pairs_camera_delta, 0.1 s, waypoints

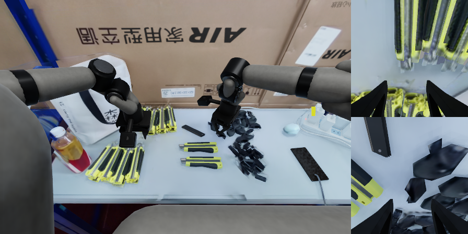R 176 41 659, -2 71 70, 59 -56 58, 46. L -130 65 604, -1 71 71, -100 -2 1, 46. Base. Camera 550, 1 -70 -72

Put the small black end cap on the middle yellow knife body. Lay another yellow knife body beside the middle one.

R: position x=+0 y=-1 z=+1 rotation rx=-0.5 ry=+0.5 rz=+0.0 grip=-1 | L: position x=+0 y=+0 z=+0 rotation rx=+0.1 ry=+0.2 rz=+0.3 grip=-4 | base forward=+0 left=+0 turn_left=+0.0
